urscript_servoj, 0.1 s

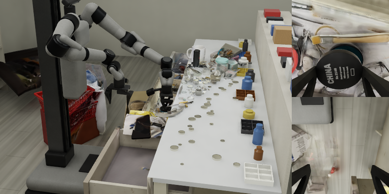R joints -53 74 -75 -141 -6 58 -58, 294 -188 -37, -4 -1 -100, 100 -1 -4, 89. L joints -47 4 -47 -52 -57 -45 -72, 506 7 -129, -2 0 -100, -23 97 0, 63. Camera 802 -1968 775, -19 90 -39, 98 20 0
servoj([-0.9286, 1.2919, -1.3120, -2.4596, -0.1126, 1.0048, -1.0148]) # right
rq_move(3) # right
servoj([-0.8248, 0.0720, -0.8229, -0.8990, -0.9886, -0.7852, -1.2488]) # left
rq_move(75) # left

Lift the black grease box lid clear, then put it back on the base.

servoj([-0.8166, 0.0724, -0.8133, -0.8830, -1.0081, -0.7993, -1.2311]) # left
rq_move(93) # left
